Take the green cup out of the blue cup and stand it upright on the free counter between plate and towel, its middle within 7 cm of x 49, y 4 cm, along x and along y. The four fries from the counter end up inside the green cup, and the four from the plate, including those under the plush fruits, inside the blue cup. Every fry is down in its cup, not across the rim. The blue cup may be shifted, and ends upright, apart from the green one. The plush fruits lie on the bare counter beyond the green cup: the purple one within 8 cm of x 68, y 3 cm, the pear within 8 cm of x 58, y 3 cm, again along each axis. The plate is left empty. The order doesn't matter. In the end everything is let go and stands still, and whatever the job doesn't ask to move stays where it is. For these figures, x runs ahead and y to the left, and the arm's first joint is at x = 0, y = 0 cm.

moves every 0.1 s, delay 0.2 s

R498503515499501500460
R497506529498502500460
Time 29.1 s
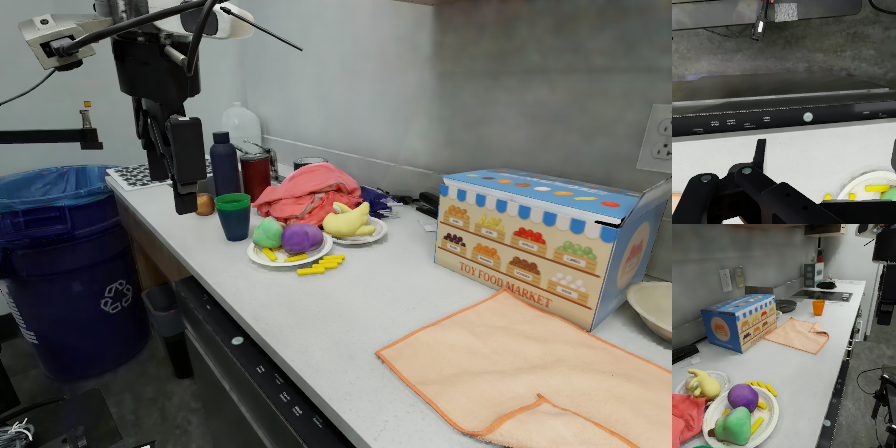C522 R452533354487598514441481578089e382456256

R495508543497503501460
R494506538497503502460
R495506541497503502462
R495506545497504502472
R494506551497505502481
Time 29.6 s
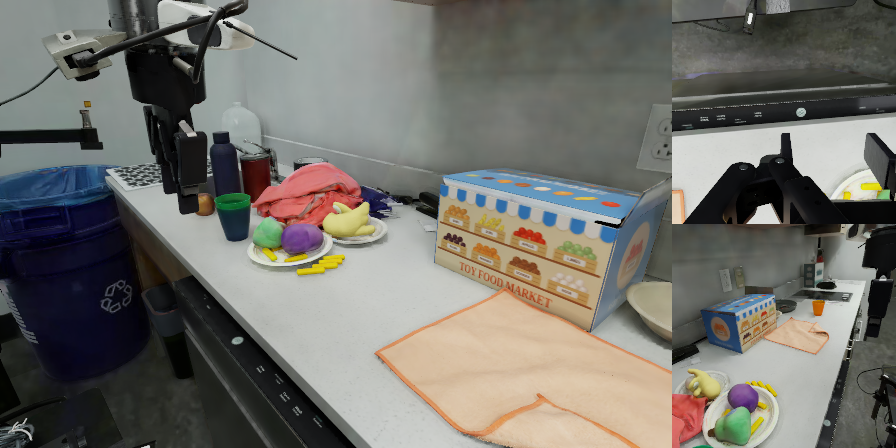C522 R451536363488599511442484580047e386453262

R494504541498504502491
R494505542498504503500
R494505545498504503500
R494506550497504503500
R494505541498503502500
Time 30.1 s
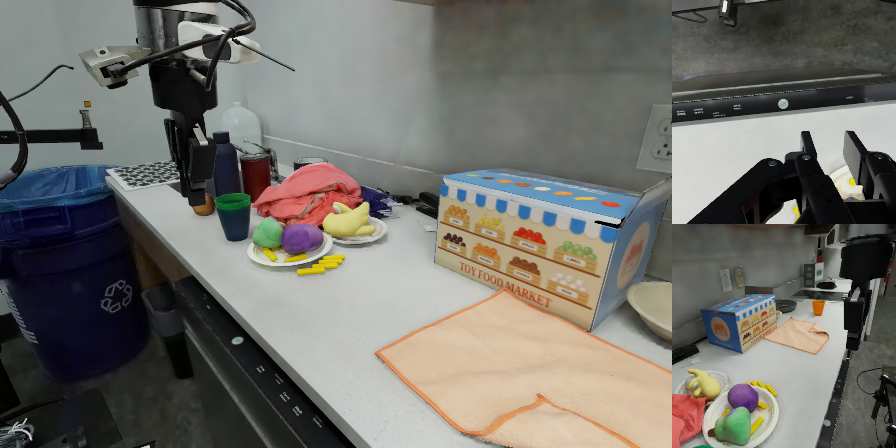C522 R450539377488599508445487582028e394448273

R494506543497504502500
R495507545497504502500
R495507550497504502500
R497505539497503501500
R498506540496503501500
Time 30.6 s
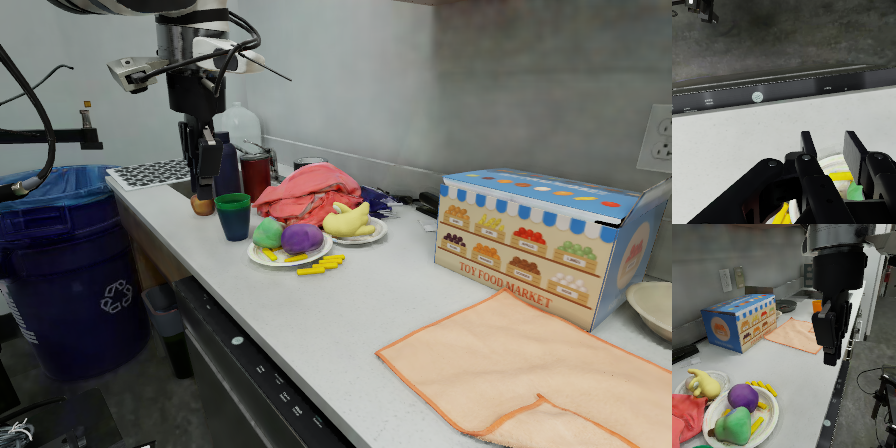C522 R447541392487599506448488585028e402446284

R499507543496504500500
R498508548496504500500
R498506538497503500500
R498507540496503500500
R499508543496504500500
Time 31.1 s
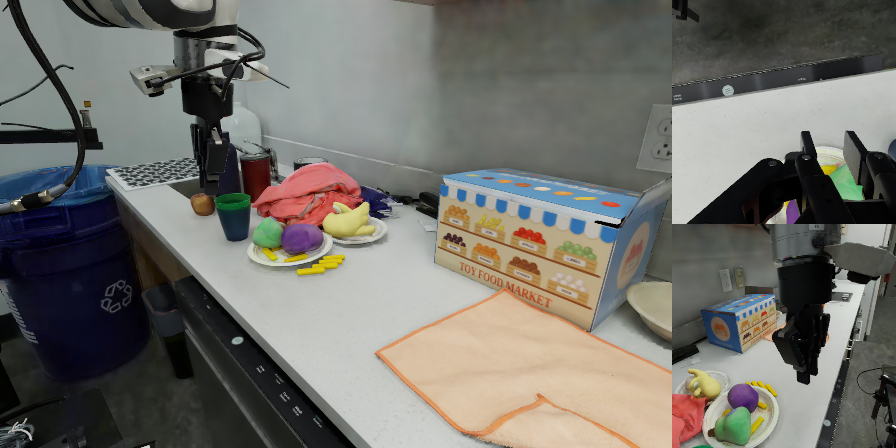C522 R446544405485599504451490587028e411446296

R498508549496504500500
R498506538496503500500
R498507540496503500500
R498507541495504500500
R497507546494504501500
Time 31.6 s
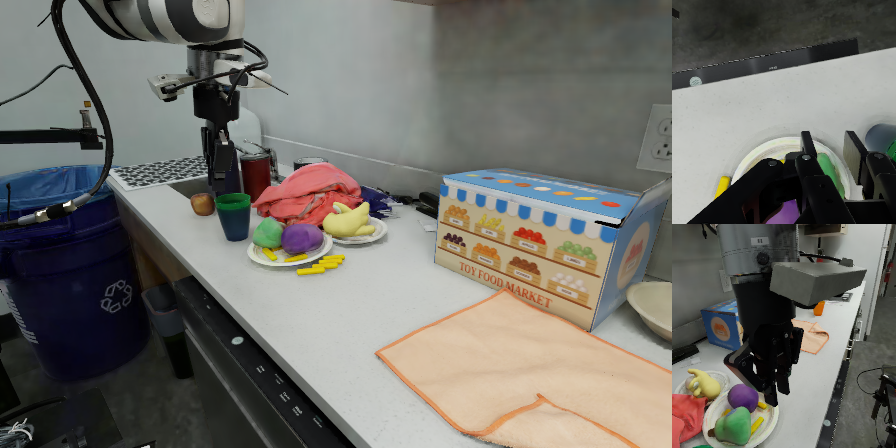C522 R445547419486599502454492588028e419449308

R497506535495503501500
R497507538495503501500
R498507539494503501500
R497506541494504500500
R498506536495503500500
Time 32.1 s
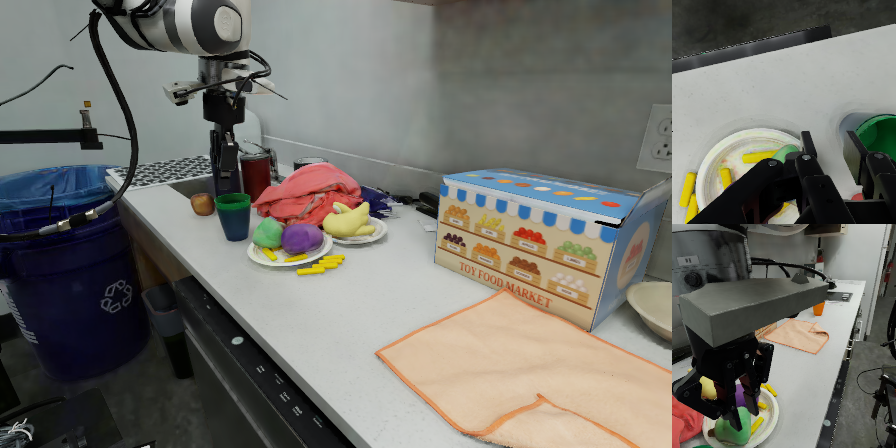C522 R443550433485599499457494590028e426455320

R499508531495503500500
R500509525496503500500
R501509521496503500500
R501508517496502500500
R502506514496502500500
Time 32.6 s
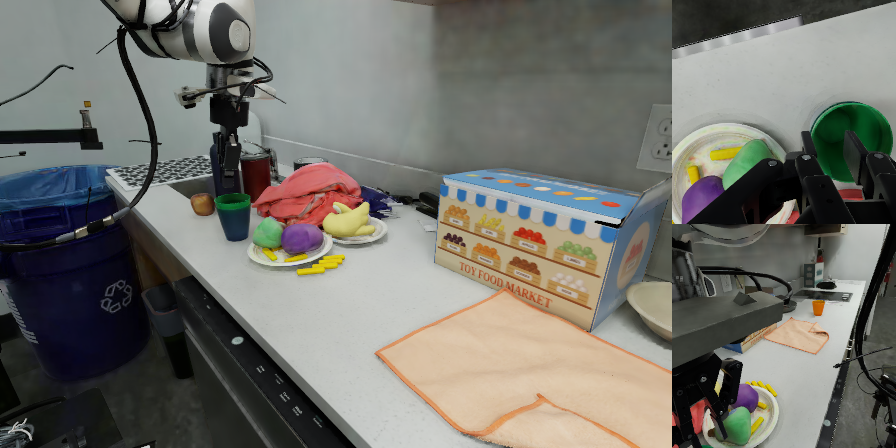C522 R442553444484599497460496591028e431461330

R502505512497502499500
R502504510497502499500
R502504509497501499500
R502504508496501499500
R503503506497501498500
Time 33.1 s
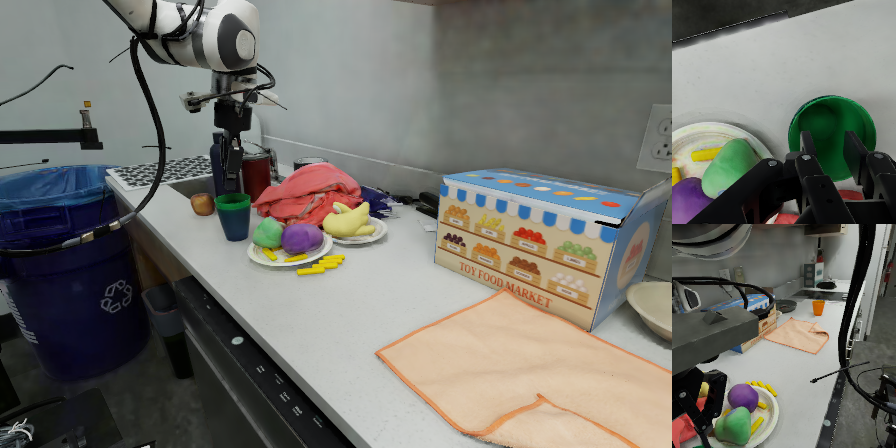C522 R441555449483598496461497592028e433466335

R503502504497501498500
R504501501497501498500
R504500499497501498500
R504500498497501498500
R504500498497501498500
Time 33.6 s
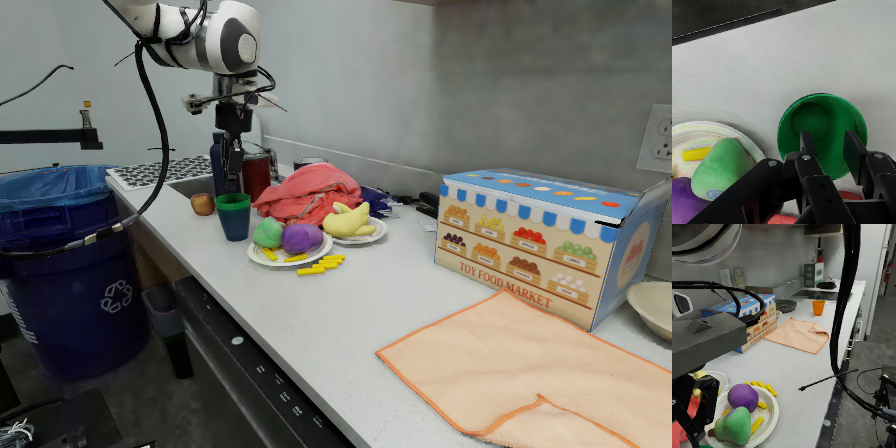C522 R441556451483598496461497592028e433468337

R503500498497501498500
R503500498497501499500
R503500498497501499500
R504500498498501498500
R503500498498501498500
R503500498498501498500
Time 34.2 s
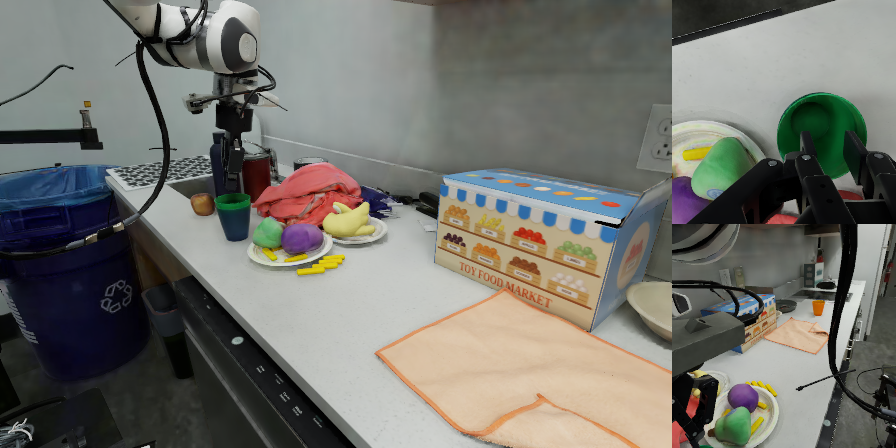C522 R441556451483598495461498592028e433468338

R503500498498501498500
R503500498498501498500
R503510499498501498500
R501518500
R500519501
R500521502
R501520503
R502518502
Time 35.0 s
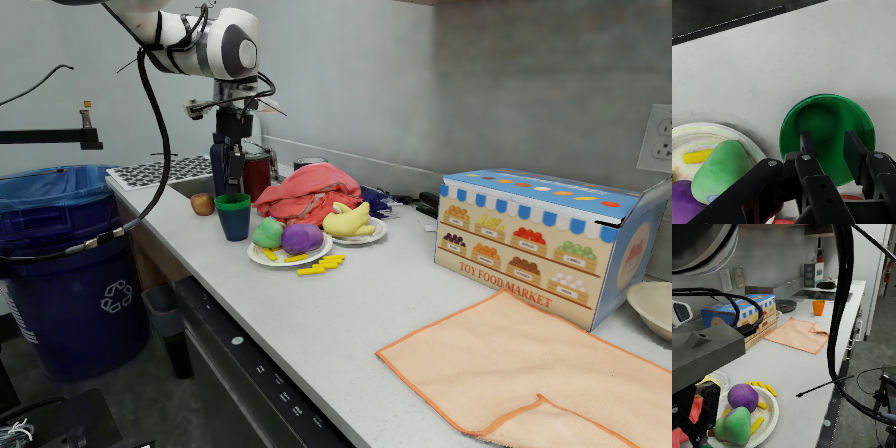C522 R441560451484598493461500592028e433469339

R502513501
R502512500
R501511500
R501512500
R501513499
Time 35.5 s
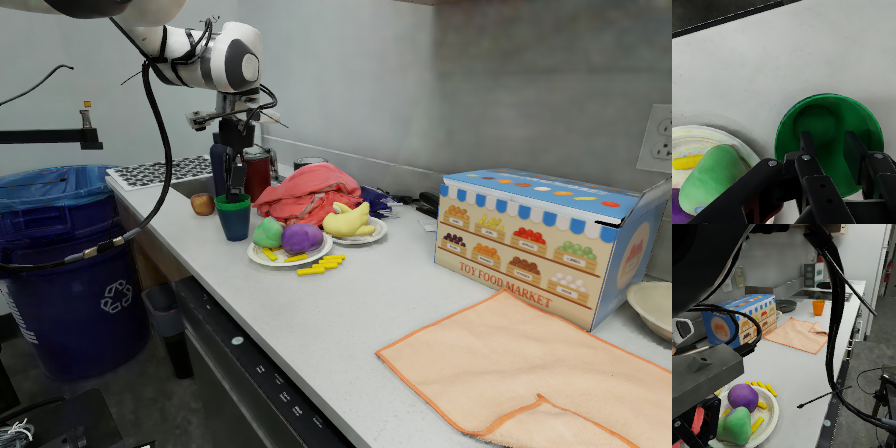C522 R441565452483598493461500592028e434471341

R501513499
R501511499
R501507499
R501505499
R501503499
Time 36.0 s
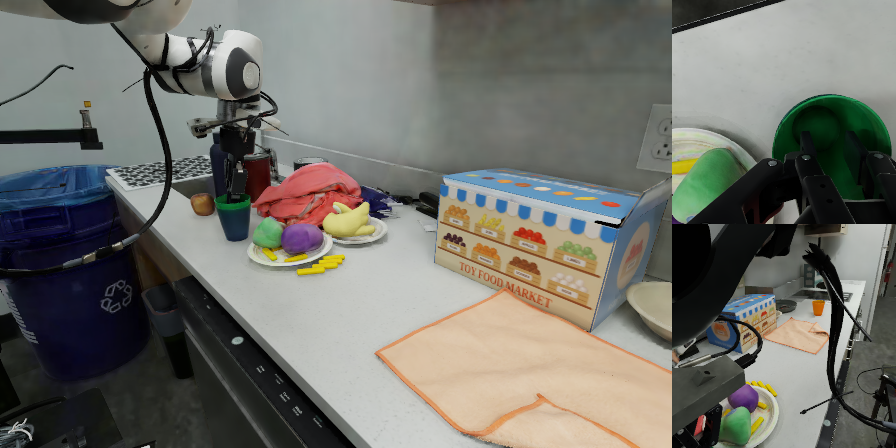C522 R441568452483598493461500592028e434472342

R501503499
R501503498
R501503498
R501502498
R501501498
R501501498
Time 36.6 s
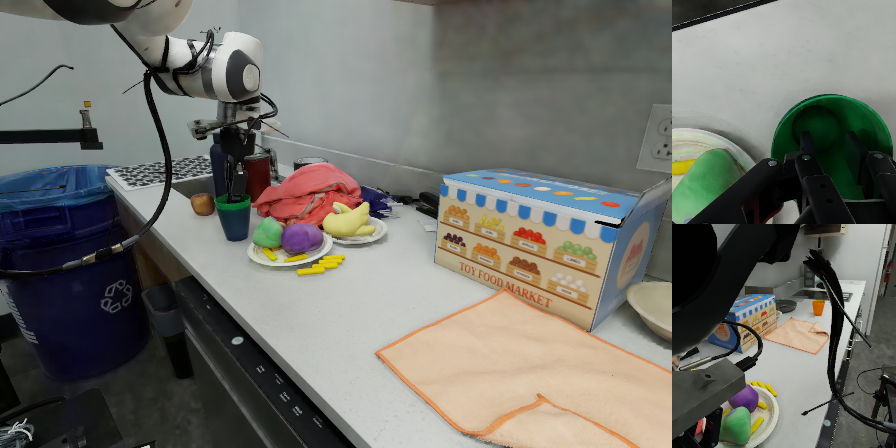C522 R441569452484598493461500592028e434472342

R501501498
R501501498
R500501498
R500501498
R500500498
R501500498
R501499498500501500540
R501499498500501500540
R500499498500501500540
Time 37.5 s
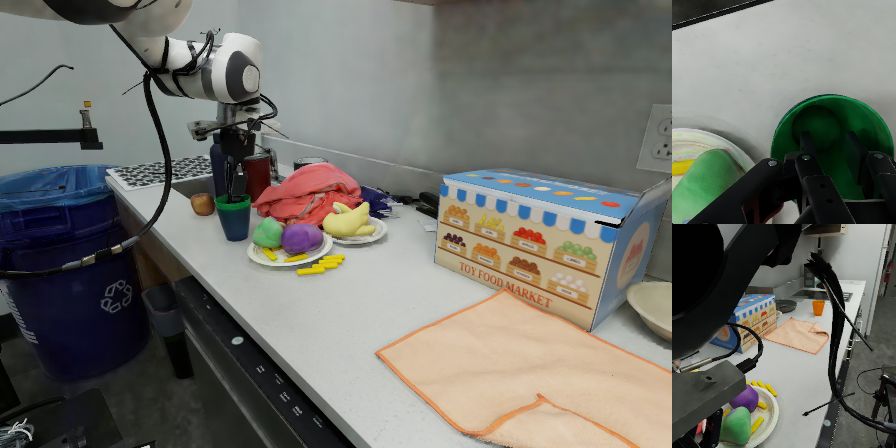C522 R441569452484598493461500592030e434472342

R500499498500500500540
R500499498500500500540
R500499498500500500540
R500499498500500500540
R500499498500500500540
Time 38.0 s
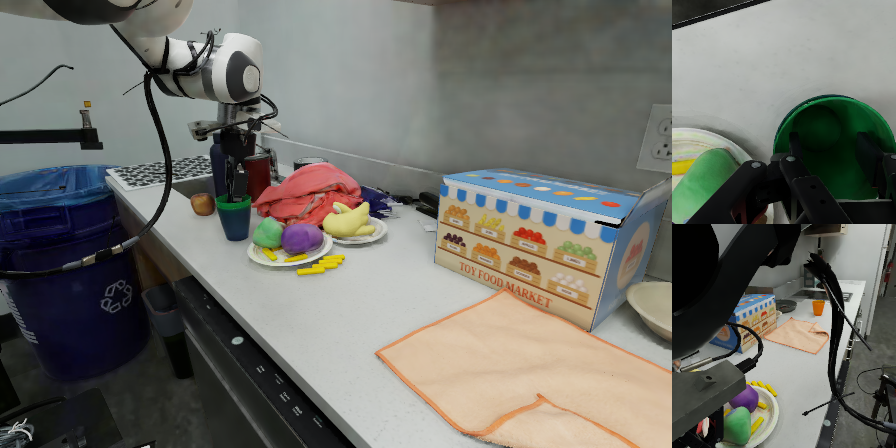C522 R442569452484598493461500592045e434472342

R500499498500500500540
R500499498500500500540
R500499498500500500540
R500494498500500500540
R500489498500500500540
R499477498500500500540
R499466498500500500540
R498456497499500500540
R498450498499500501540
R497448499499501502540
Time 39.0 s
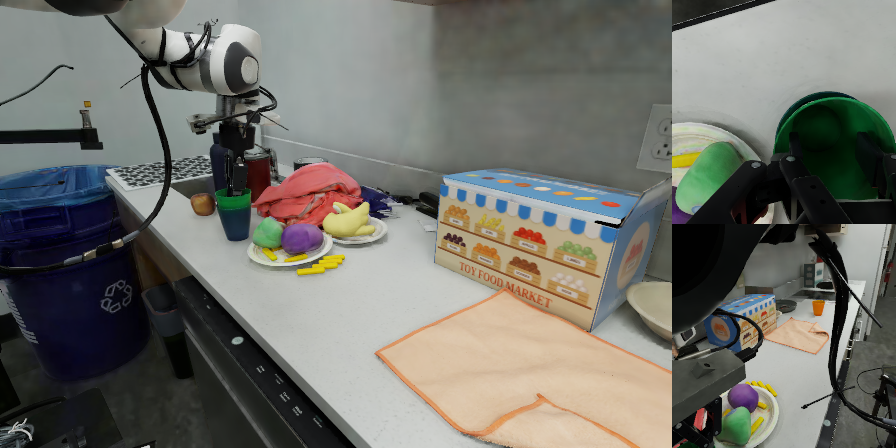C522 R442562452485599494461500592045e433470340

R496449500499501502540
R495464501499501503540
R494479502499501503540
R493492502499500504540
R494498502498500504540
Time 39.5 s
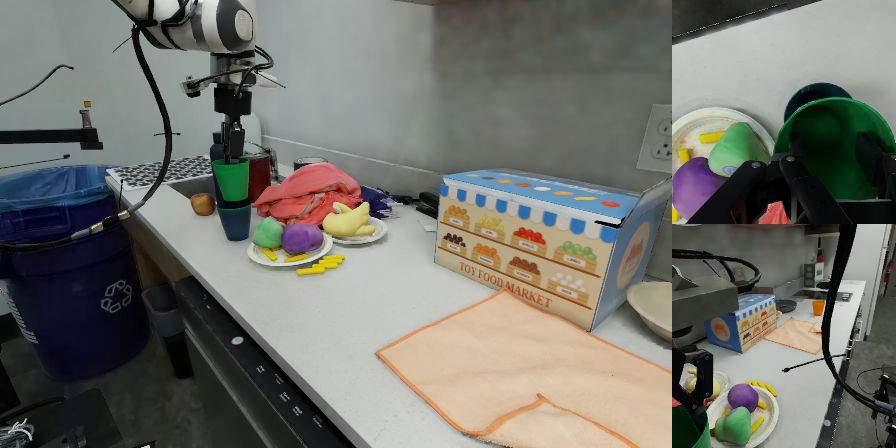C522 R443546451487599495461500592045e431467337

R494499502498500504540
R494499503499500504540
R494498503499501504540
R495498504499501504540
R494498504499501504540
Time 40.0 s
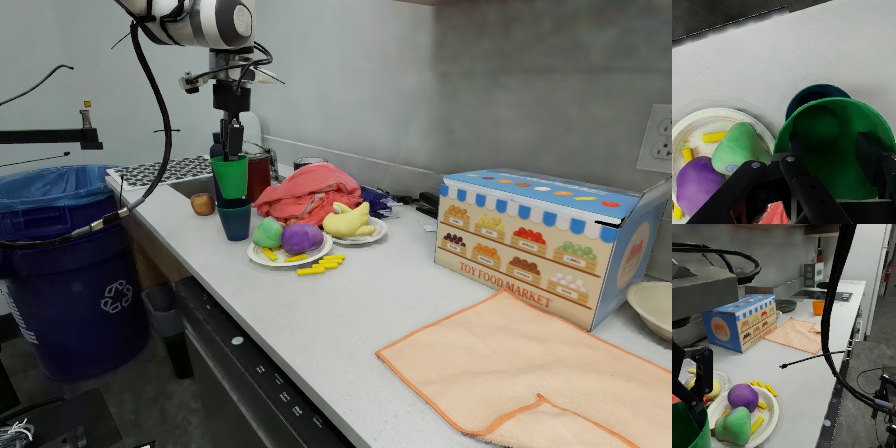C522 R443546451487599494461501592045e431467337

R495498504499500504540
R495498504499500504540
R495498504499500504540
R495498504499500504540
R503501491499500504540
R512504479499500503540
R521506468500500502540
R518505469500499502540
R520504464501498501540
R520504460502498501540
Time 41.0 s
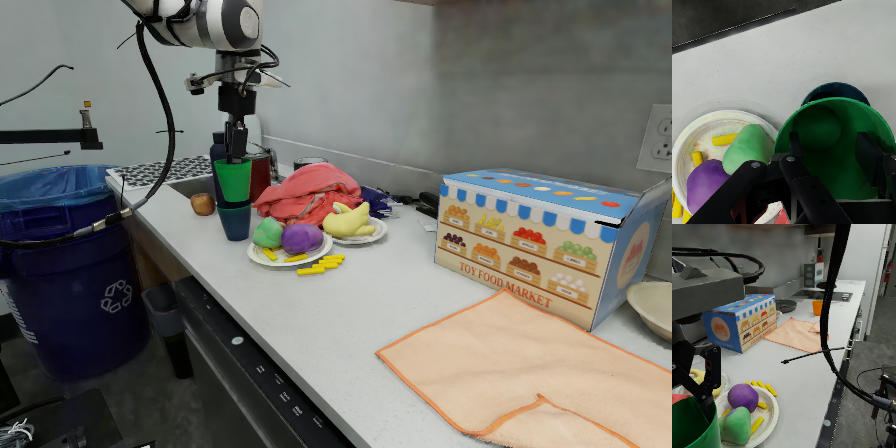C522 R447548446484598492463502593045e432465335

R522506456502498500540
R517505463502498500540
R517505461503498500540
R517505460503498500540
R521507455503498500540
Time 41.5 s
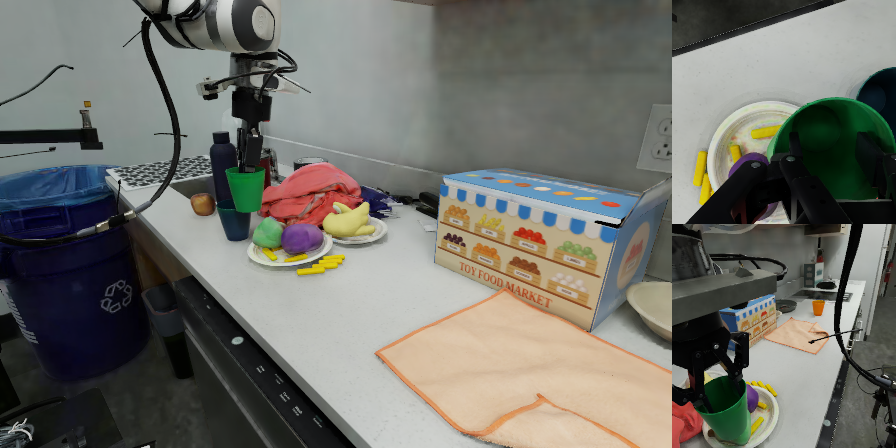C522 R455549434484598491463502593045e432460327

R516505463502498500540
R517505462502498500540
R517506462503498500540
R520507458503497500540
R516505465503497500540
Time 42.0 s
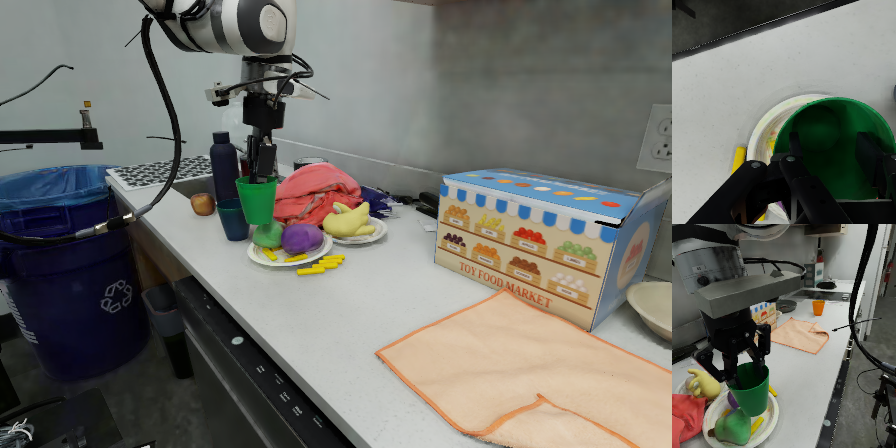C522 R463552422483598491464502593045e431455320

R516505464503498499540
R517505463503498499540
R520507459503498499540
R515505466503497500540
R516505465503497500540
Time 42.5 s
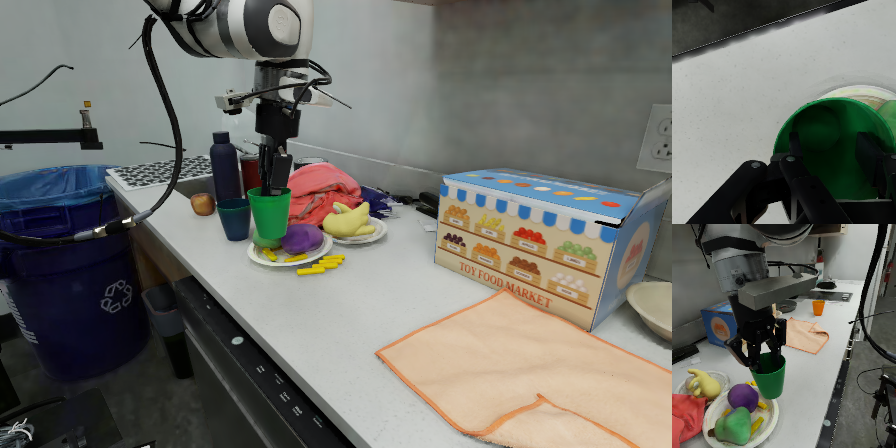C522 R471554409484598491464502593045e429452313

R517506464503497500540
R520507460503498499540
R515505468503498499540
R515505466503498499540
R516505465503497499540
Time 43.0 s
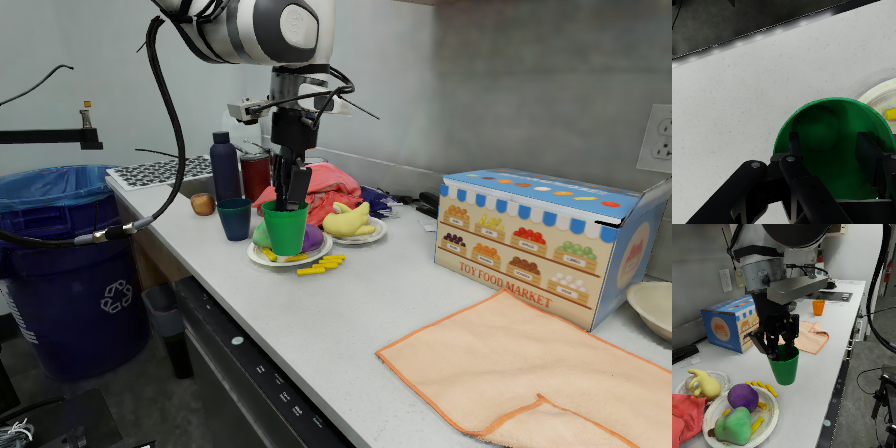C522 R479556396483598491464502593045e428450308

R520506460503497499540
R515505468503497499540
R516509468503498499540
R515513469503497499540
R515515469502497499540
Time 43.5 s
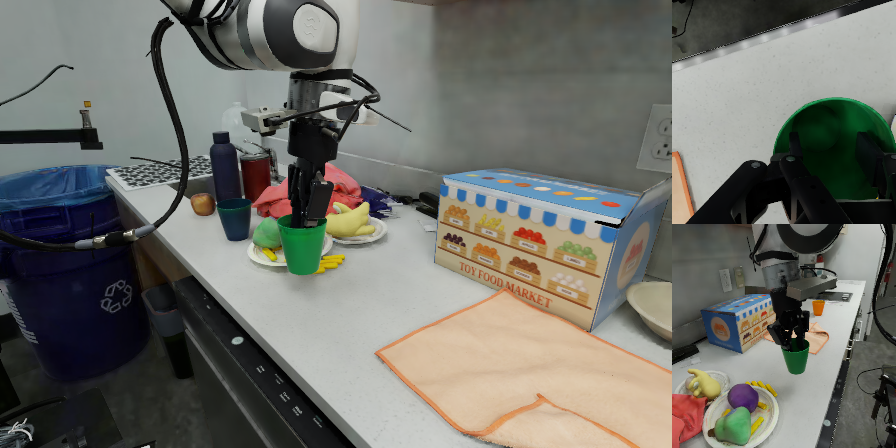C522 R486558386483598492464502593045e427449304

R513514473502497499540
R509515479502497499540
R506515485502497499540
R504516488502497498540
R503512492502497498540
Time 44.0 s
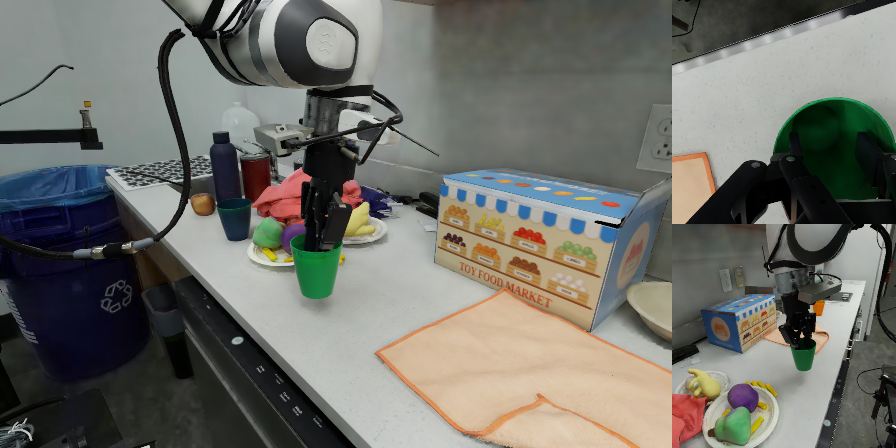C522 R491564376482598492464501593045e427448302

R502512495502497498540
R502511496502497499540
R502512497501497499540
R503513497501497499540
R503514497501497499540
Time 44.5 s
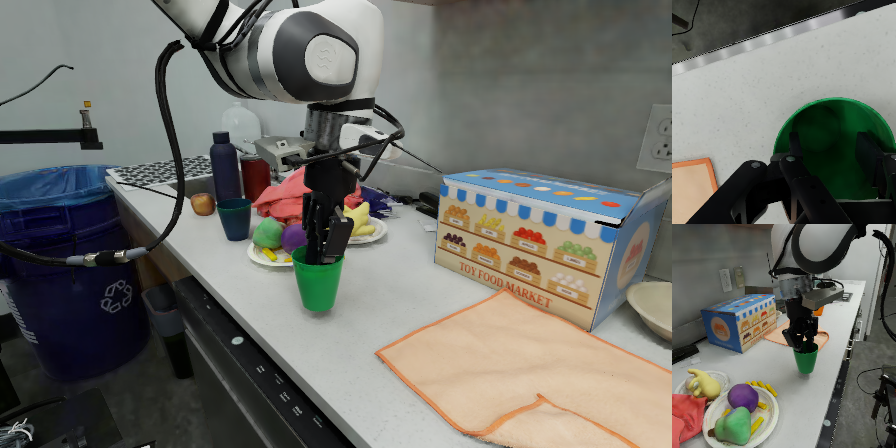C522 R492567374483598493464501593045e428449302

R503514497502497499540
R503511497502497499540
R503508498502497499540
R503505498501497499540
R502504499501497499540
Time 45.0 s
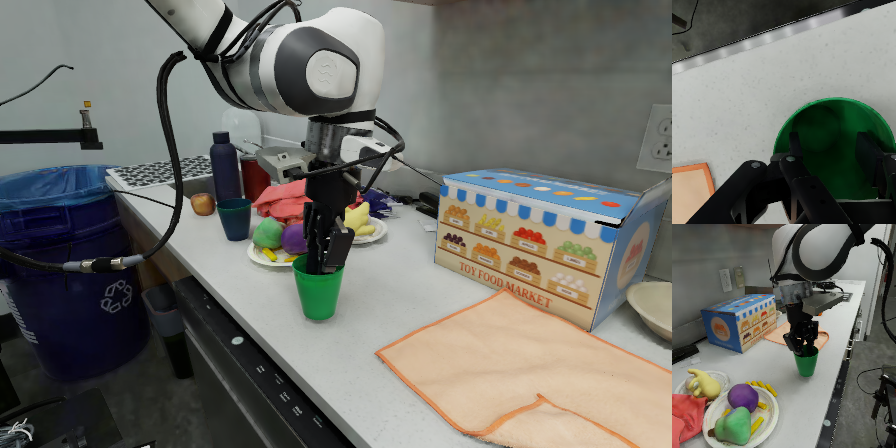C522 R492571374483598493464501593045e429449303

R502503499501497499540
R502503499501497499540
R502503499501497499540
R502503499501497499540
R502503499501497499540
R502503499501497499540
R501503499501498499540
R500502499501498499540
